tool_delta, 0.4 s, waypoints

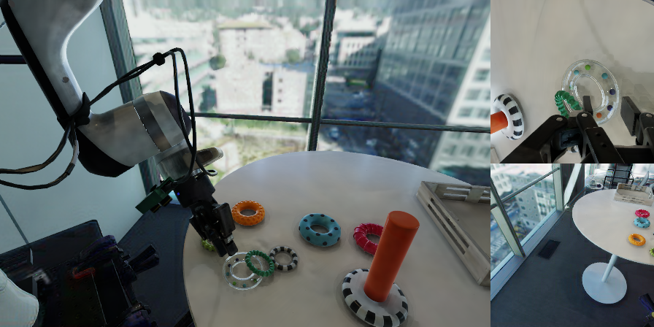R -40 391 358, 48 77 -43, -57 64 52, 35. Camera 432, 0 47 88, 100 0 0

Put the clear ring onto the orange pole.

R495508523500500502499
